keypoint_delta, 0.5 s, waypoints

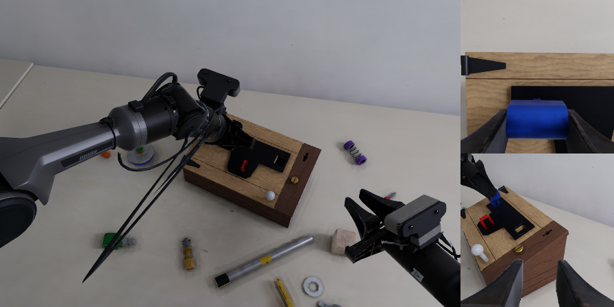R 215 523 290, -46 24 85, 88 0 47, 25. L -11 548 463, 29 82 50, 88 -1 -48, 44. Camera 697, 0 80 60, 100 0 0

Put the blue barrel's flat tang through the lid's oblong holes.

R500500500504500502496500498 L502505502459501521536500478
